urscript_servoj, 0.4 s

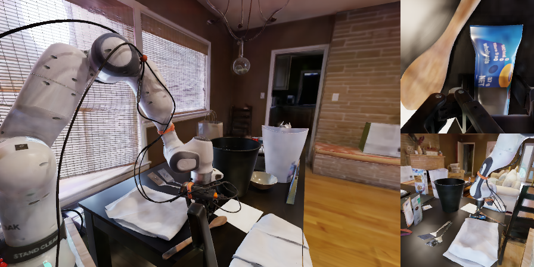R joints 2 27 -14 -133 18 159 -53, 492 -129 10, 0 0 -100, -44 90 0, 55. Camera -1 -580 522, 71 67 -22, 68 -73 1
servoj([0.0366, 0.4797, -0.2505, -2.3268, 0.3225, 2.7813, -0.9274])
rq_move(97)

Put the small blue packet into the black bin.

servoj([0.0375, 0.4675, -0.2514, -2.3373, 0.3226, 2.7834, -0.9292])
rq_move(245)
